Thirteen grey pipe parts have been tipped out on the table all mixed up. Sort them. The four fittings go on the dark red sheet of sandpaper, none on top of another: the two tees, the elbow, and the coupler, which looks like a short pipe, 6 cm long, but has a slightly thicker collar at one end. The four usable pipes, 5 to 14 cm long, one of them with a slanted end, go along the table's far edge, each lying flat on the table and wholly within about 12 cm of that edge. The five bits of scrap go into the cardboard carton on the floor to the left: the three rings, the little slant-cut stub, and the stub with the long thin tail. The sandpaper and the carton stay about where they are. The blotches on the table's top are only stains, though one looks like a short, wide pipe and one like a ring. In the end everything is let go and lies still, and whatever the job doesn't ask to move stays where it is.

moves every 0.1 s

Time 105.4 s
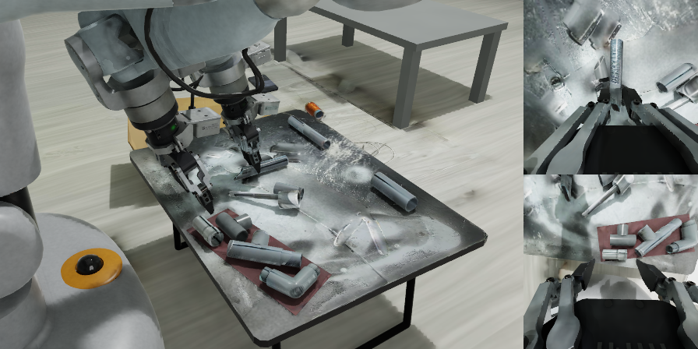C533 R473626418527595517557499418072e522517355 L497642469523596513548500412020e419520508

Re500494502 L499485500
Re499493503 L501481500e489500505
L501484499e489503505
L500488498
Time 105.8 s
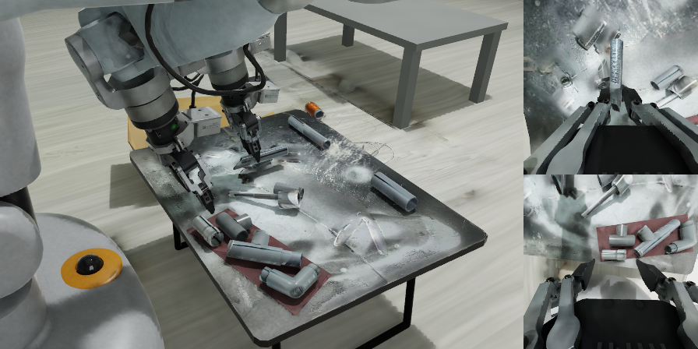C533 R473625417527595517557498418072e522516355 L497636469523596513548500412020e416519509

L500490498
L501491500
L501491500
L500491500e492506503
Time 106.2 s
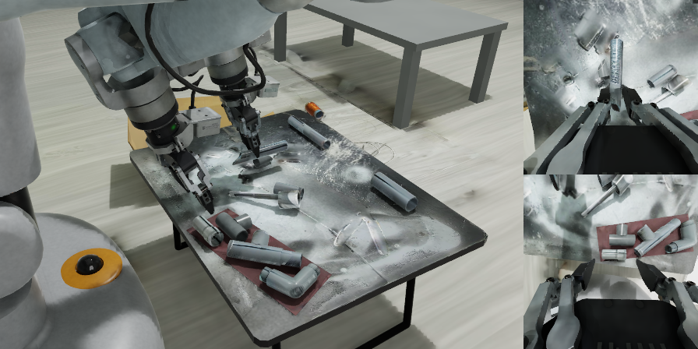C533 R473625417527595517557498418072e522516355 L497633469523596513548500412020e415518510

L501491501e491507504
L500495499
L500497499
hold
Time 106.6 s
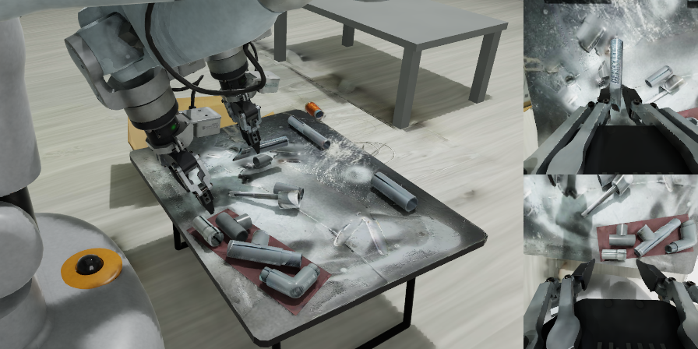C533 R473625417527595517557498418072e522516355 L497631469523596513548500412020e414520510

hold
hold
hold
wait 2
L506500501500504500490
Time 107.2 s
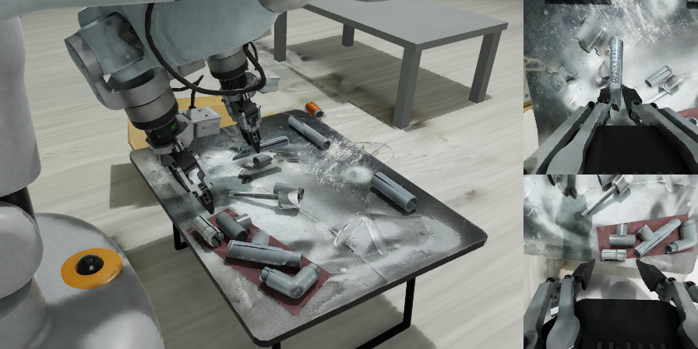C533 R473625417527595517557498418072e522516355 L498631469523596513547500412020e414520510

L512500503500509501490
L519500506501513501490
L524500508502516500490
L525500508502517500490
